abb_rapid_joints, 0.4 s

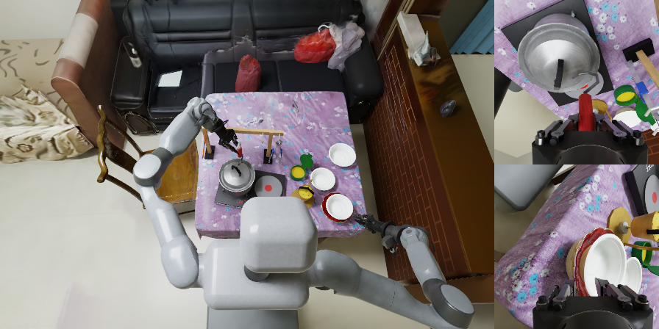R joints 19 -24 -91 92 -47 42 10, 289 -509 112, 51 42 -75, 57 49 66, 32. L joints -35 -63 73 -53 135 12 -86, 561 65 309, -26 -53 -81, 86 -51 6, 23. Camera -101 24 1463, 46 0 -89, 0 -100 0
T_ROB_R: MoveAbsJ [19.2,-23.8,-90.5,92.3,-47.1,42.4,10.5], vmax, fine, tool0;
T_ROB_R: g_MoveTo 31.9;
T_ROB_L: MoveAbsJ [-34.5,-62.5,73.2,-53.5,135.1,11.9,-86.4], vmax, fine, tool0;
T_ROB_L: g_MoveTo 22.5;

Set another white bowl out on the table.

T_ROB_R: MoveAbsJ [15.3,-17.2,-92.9,91.1,-44.0,35.8,12.6], vmax, fine, tool0;
T_ROB_R: g_MoveTo 32.4;
T_ROB_L: g_MoveTo 0.0;
